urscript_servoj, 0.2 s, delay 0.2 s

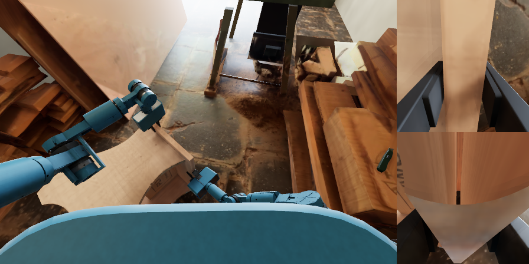R joints 124 -93 -27 38 -68 -35 -41, 446 38 368, 68 58 -44, 68 -73 10, 28. L joints -133 -92 144 -63 -28 87 -95, 613 215 557, 13 -3 -99, 73 -68 11, 28. Torso joints 16. Base. Camera 65 -1 1262, 59 -1 -81, -2 -100 -1
servoj([2.1684, -1.6297, -0.4695, 0.6575, -1.1795, -0.6025, -0.7181]) # right
rq_move(155) # right
servoj([-2.3253, -1.6038, 2.5158, -1.1044, -0.4931, 1.5111, -1.6573]) # left
rq_move(155) # left
set_torso([0.016])
set_base([0.000, 0.000, 0.0000])

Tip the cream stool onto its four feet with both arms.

servoj([2.1647, -1.6216, -0.4517, 0.6942, -1.1552, -0.6103, -0.7945]) # right
rq_move(194) # right
servoj([-2.3110, -1.5847, 2.5066, -1.1576, -0.4946, 1.5319, -1.6667]) # left
rq_move(193) # left
set_base([0.000, 0.000, -0.0014])
